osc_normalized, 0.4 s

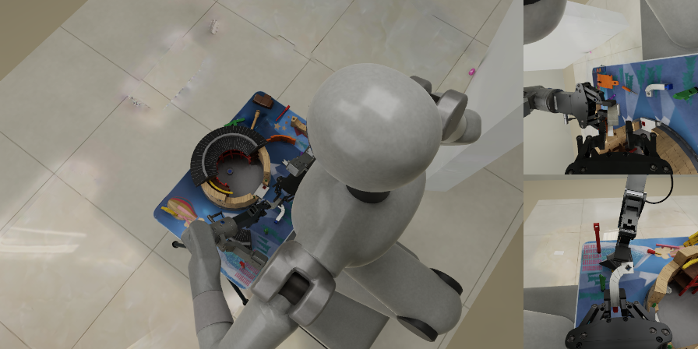R 177 0 140, 1 91 -43, 100 0 3, 12. L 190 60 168, -24 -79 -56, 3 58 -82, 27. Camera 14 285 1431, 19 -23 -95, -78 -63 0

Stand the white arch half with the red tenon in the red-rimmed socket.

[0.000, 0.000, 0.000, 0.000, 0.000, 0.000, 1.00, -0.006, -0.027, -0.013, 0.000, 0.000, 0.000, 0.27]
